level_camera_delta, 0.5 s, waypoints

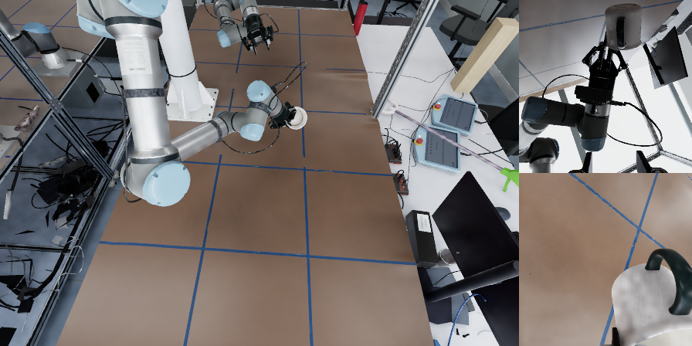R 136 839 844, 44 83 33, 80 -53 27, 10. L 14 604 1032, 21 16 -96, 93 -35 14, 50. Camera 1001, 1 82 57, 100 -1 0

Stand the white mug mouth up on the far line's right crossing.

R555572351413479491490 L500500500500500500499
